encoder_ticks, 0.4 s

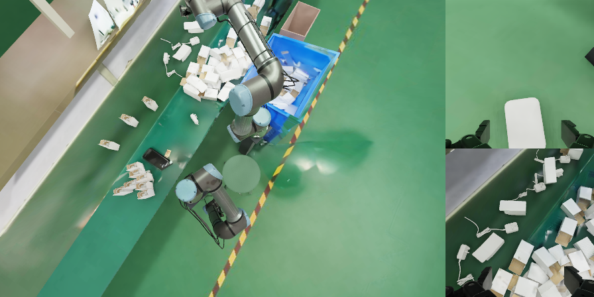R joints 75 -89 80 -104 -100 -161, 588 -371 445, 32 -26 -91, -59 -80 2, 88. L joints -100 38 80 -197 -113 -64, -209 308 -706, 23 35 -91, 83 -55 0, 88. Camera -159 178 1349, 16 -16 -98, -71 -71 0
2897,1033,2961,870,911,216,88,911,2479,2957,-198,766,1318,88

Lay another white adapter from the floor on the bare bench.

2897,1033,2961,870,911,216,87,906,2495,2934,-191,765,1311,88
